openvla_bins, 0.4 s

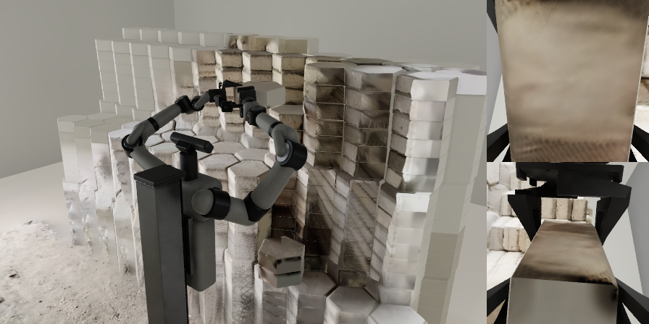R 2 -263 1847, -21 -35 91, -9 -92 -37, 75. L -12 -292 1919, 100 -6 0, 6 92 39, 74. Base. Camera 1740, 0 -94 -34

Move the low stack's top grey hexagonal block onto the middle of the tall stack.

121 133 151 125 122 128 92 119 134 151 125 122 128 90 128 128 128
